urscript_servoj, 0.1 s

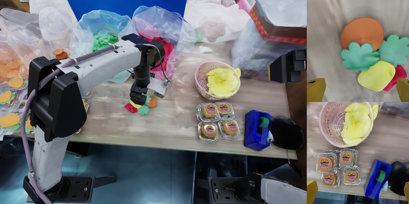R joints -12 77 97 -84 -5 -12, 274 -351 310, 44 0 -90, 3 -100 1, 94. L joints -37 134 117 -74 0 68, 361 39 63, -1 1 -100, -97 25 1, 78. Camera 53 -3 569, 46 0 -89, 1 -100 1
servoj([-0.2051, 1.3457, 1.6935, -1.4697, -0.0876, -0.2116]) # right
rq_move(0) # right
servoj([-0.6505, 2.3372, 2.0355, -1.2865, 0.0042, 1.1823]) # left
rq_move(43) # left

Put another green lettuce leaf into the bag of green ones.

servoj([-0.6521, 2.3390, 2.0411, -1.2879, 0.0068, 1.1810]) # left
rq_move(41) # left
